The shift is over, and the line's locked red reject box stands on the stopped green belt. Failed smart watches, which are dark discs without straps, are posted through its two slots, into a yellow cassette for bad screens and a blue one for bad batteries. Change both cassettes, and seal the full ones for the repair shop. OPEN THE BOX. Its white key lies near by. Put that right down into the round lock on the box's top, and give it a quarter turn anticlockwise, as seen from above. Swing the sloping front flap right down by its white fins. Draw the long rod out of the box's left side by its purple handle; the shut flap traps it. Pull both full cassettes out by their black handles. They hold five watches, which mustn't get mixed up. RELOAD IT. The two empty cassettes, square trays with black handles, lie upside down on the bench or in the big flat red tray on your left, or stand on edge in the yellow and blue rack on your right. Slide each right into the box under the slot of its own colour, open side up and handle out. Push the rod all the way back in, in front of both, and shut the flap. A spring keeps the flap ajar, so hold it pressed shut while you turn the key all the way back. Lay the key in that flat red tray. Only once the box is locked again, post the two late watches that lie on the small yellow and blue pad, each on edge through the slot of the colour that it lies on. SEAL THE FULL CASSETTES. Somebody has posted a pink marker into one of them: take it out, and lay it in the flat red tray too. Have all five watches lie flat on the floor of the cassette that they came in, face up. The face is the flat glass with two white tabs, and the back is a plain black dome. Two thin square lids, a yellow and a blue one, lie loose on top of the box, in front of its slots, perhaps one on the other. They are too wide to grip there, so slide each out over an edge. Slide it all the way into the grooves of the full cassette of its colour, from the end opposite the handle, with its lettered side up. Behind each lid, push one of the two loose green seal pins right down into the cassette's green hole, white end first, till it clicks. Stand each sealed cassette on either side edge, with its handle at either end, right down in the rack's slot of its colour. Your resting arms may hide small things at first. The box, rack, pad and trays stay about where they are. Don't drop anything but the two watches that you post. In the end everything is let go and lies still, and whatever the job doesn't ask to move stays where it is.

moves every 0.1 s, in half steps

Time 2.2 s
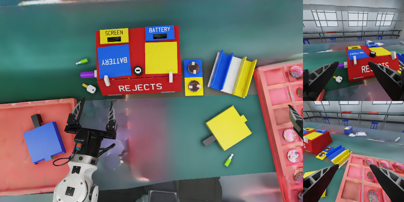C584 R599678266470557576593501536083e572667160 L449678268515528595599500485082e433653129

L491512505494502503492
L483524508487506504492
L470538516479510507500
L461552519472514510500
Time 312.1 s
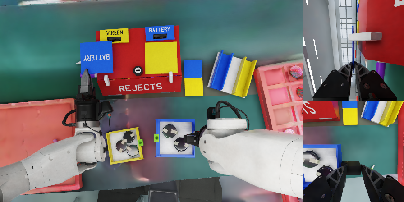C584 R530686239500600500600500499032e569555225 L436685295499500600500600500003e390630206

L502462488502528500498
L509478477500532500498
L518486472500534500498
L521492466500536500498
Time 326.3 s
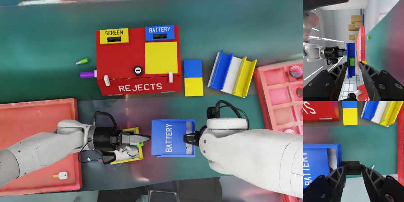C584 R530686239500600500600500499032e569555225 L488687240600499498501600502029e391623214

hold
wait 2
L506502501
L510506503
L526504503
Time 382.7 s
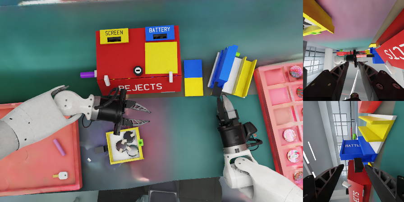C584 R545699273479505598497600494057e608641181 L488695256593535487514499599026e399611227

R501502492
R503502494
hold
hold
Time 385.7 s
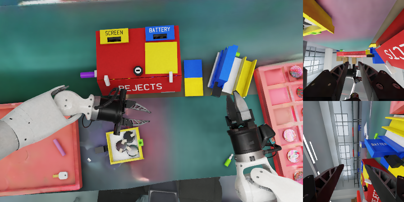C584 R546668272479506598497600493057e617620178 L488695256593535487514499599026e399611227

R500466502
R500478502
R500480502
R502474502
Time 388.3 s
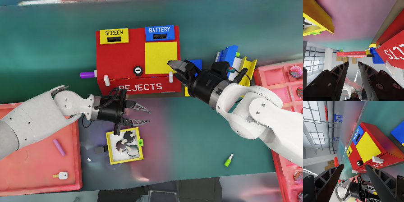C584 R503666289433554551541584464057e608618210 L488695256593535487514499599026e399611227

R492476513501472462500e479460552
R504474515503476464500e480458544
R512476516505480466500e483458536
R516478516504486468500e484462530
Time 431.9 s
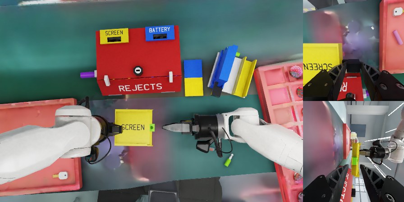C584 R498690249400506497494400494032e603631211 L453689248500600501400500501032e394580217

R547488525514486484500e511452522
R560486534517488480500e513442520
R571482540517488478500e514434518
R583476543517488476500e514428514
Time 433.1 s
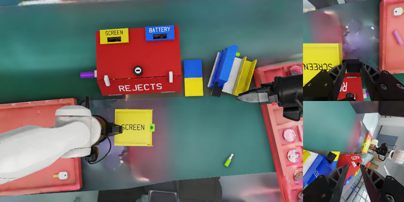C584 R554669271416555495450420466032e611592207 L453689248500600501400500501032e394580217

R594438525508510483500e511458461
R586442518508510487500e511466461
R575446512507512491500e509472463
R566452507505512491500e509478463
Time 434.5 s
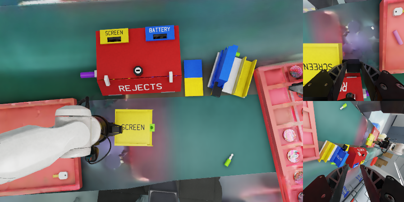C584 R579652275425565509436430469032e614582196 L453689248500600501400500501032e394580217

R562552518507492450500e480462526
R620566534513484417500e459432547
R669546549518482399500e442416553
R672504554519482404500e440422544
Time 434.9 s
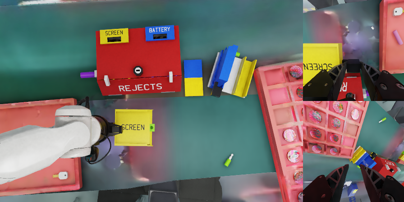C584 R605663283472595512413480455032e607571203 L453689248500600501400500501032e394580217

R624480539513486435500e456448526
R552484517505494475500e480478511
R514498504
R500500500
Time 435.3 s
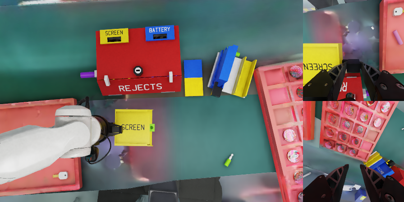C584 R616660286491598515413500451032e602566206 L453689248500600501400500501032e394580217

hold
hold
L507514493498490500490
L514528484498482500490
L522544473498476500490
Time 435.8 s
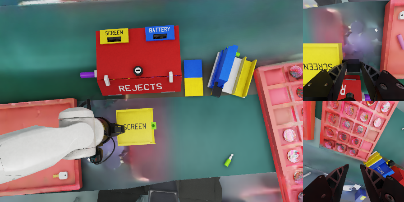C584 R616660286491598515413500451032e602566206 L454693246500600501400500492032e395582220

L529550468498470498490
L531554462498468498490
L531552464498468498490
L519532476498482498490
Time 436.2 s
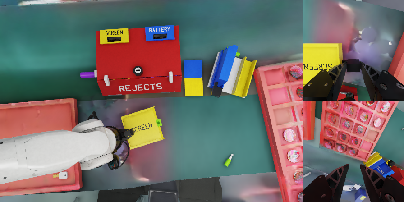C584 R616660286491598515413500451032e602566206 L460703240501600500405501470032e399588226

L517528482498486498490
L518532484500482498490
L517534480498484500490
L509518491500492500490
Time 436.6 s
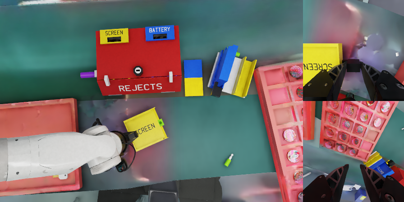C584 R616660286491598515413500451032e602566206 L463709236502600499409502460032e401593229

L504516499
L502520502
L500522500
L498518502
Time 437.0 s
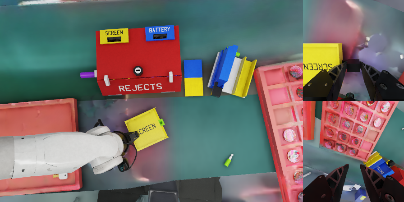C584 R616660286491598515413500451032e602566206 L463712236502600500409502459032e402596231

L500516502
L500516502
L500516500
L498516500
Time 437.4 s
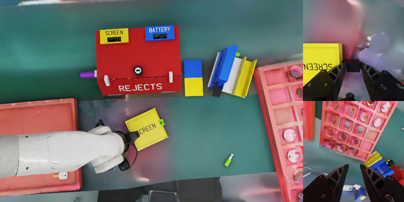C584 R616660286491598515413500451032e602566206 L463715236502600500409502459032e403597232

L500510502e511498508
L500504502e509496507
hold
hold
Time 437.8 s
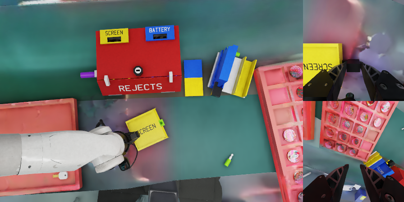C584 R616660286491598515413500451032e602566206 L463716236502600500409502459032e404597232

hold
L498502502500500500514
L500502502500500500509
L500500502500500500506
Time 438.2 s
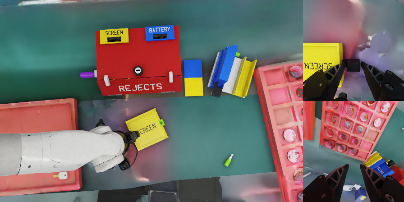C584 R616660286491598515413500451032e602566206 L463716237503600500409502459041e404597232

hold
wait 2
L500478498
L502456498
L531460492502510498490
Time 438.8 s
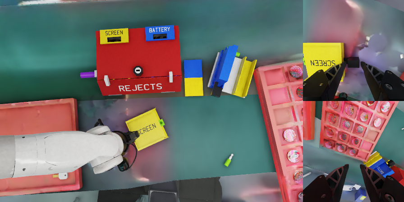C584 R616660286491598515413500451032e602566206 L464711236503600500408502460039e404594232

L560476486503520496490
L571484479503522494494
L569490479503522494500
L571496479503522496500
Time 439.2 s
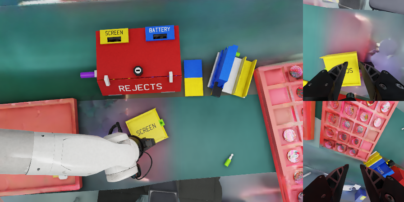C584 R616660286491598515413500451032e602566206 L478708233506600502403506475031e412594237

L573498482503522496500e566502535
L544498490503514496500e543498522
L543498492504514497500
L558498488504518497500
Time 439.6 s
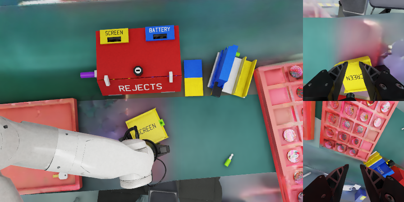C584 R616660286491598515413500451032e602566206 L490707230509600503401509487031e422594243

L573498484504522497500
L543500492502514498500
L546500490502514498500
L560500488504518497500
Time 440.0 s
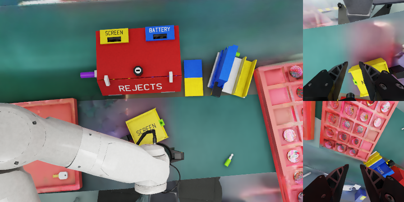C584 R616660286491598515413500451032e602566206 L501707228511599504401511500031e433596246

L573498484505522495500
L543500492504512499500
L544502490504512499500e550498505
L560502486504518497500
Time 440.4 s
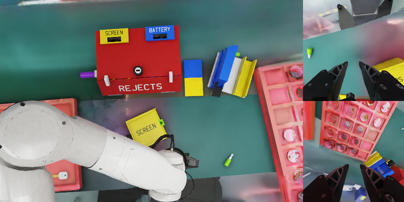C584 R616660286491598515413500451032e602566206 L512707225514599506402513512031e444597247

L571500485506522497500
L545500494504512497500
L546500490502514498500
L560502486504518499500
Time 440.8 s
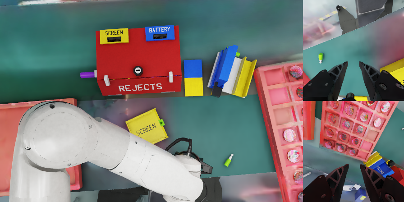C584 R616660286491598515413500451032e602566206 L523707222516598507404514525031e454598247

L575500484506522497500
L545502492504512497500
L545502492504512497500
L560504488506518497500
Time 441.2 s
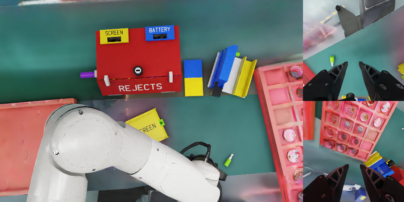C584 R616660286491598515413500451032e602566206 L535708220519598509408515537031e464599246

L569502485506520497500
L545502492504512499500
L537502493504510499500
L535504493504510499500
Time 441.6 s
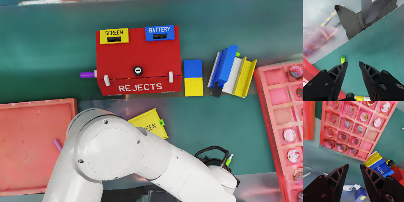C584 R616660286491598515413500451032e602566206 L545708218522597510413515546031e473601243

L535502493504510499500e515528494
L529502496502508498500e506532497
L523502493500504500500
L514502498502504500500
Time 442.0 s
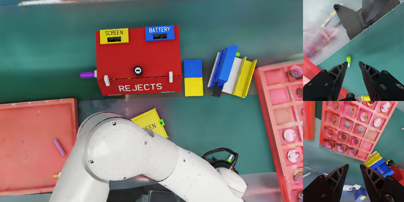C584 R616660286491598515413500451032e602566206 L550709217522597511415514551031e475605242

L515500496e498524500
L514502498502504498500e494532499
L515502496
L515502496500504500500
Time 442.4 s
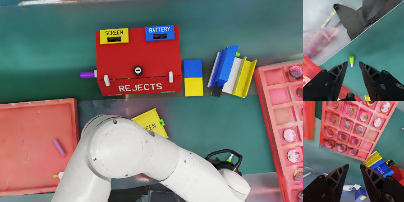C584 R616660286491598515413500451032e602566206 L552709216523597511417514554031e475609242

L512500498
L508500499e494520499
Le492520501
hold
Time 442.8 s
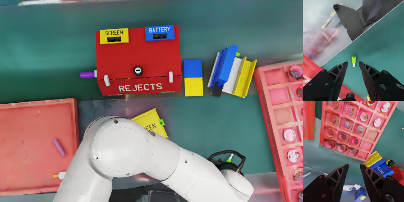C584 R616660286491598515413500451032e602566206 L554709215524597511418514555031e476611241

hold
hold
L502514502502500500492
L505524505502498500492
L504520501500500500495
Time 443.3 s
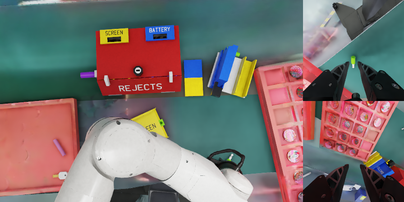C584 R616660286491598515413500451032e602566206 L554712216523597511417513554024e476613241

L506518501e490536497
L504518501e488542496
L502518498
L504514501
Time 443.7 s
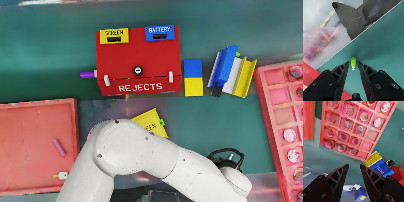C584 R616660286491598515413500451032e602566206 L555715217524597511417514555023e475619240

L504514501
L504514499e493532493
L504516499e491538493
L502512498
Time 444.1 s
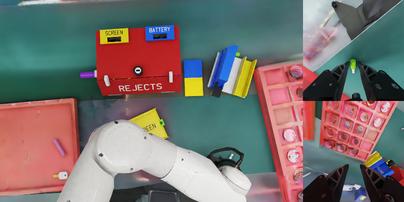C584 R616660286491598515413500451032e602566206 L556718217524597511418514555023e474623239

L502504500500498500477
L500500500500498500477
L500500500500500500488
L500500498500500500488
L500500498500500500488
L500500500
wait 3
L500476500
